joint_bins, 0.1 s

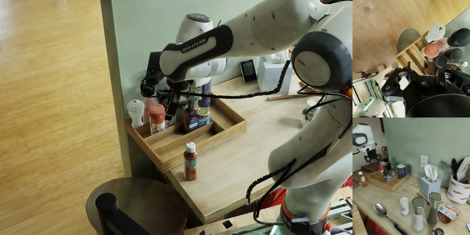R joints 5 -15 26 -145 26 142 120, 406 271 167, 9 23 -97, 94 -33 1, 68. Camera -539 495 984, 73 -19 -66, -26 -97 -1

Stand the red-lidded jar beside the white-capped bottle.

128 132 127 131 129 130 125 195
